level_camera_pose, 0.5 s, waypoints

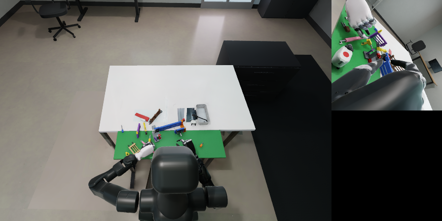R 85 1093 461, -86 21 47, 14 -79 60, 15, tips 2 94 165, 2 130 184, -10 96 122, -27 101 119, -48 106 117. L -116 1188 505, 1 31 95, 100 -1 -1, 21, tips -4 103 163, -3 146 171, 7 110 114, 24 113 115, 42 111 114. Camera 1249, 1 83 56, 100 -1 0
R521773365414521547514421560015t500500500i500500500m500500500r500500500l500500500 L471797376501531595600499499021t500500500i500500500m500500500r500500500l500500500

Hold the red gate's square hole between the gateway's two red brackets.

R521773365414521547514421560021i500499500 L470796378498534594600498503063t500493502i500508501
